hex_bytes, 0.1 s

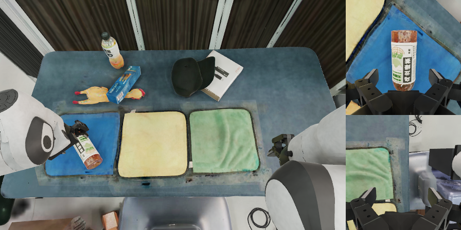R 239 535 74, -2 100 -4, -4 -5 -100, 85. L -379 701 204, 1 100 0, -78 0 -63, 85. Camera 832, -3 91 40, 100 3 0

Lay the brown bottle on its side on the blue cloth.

8008008008008008000047FB7FF7FD800800800016
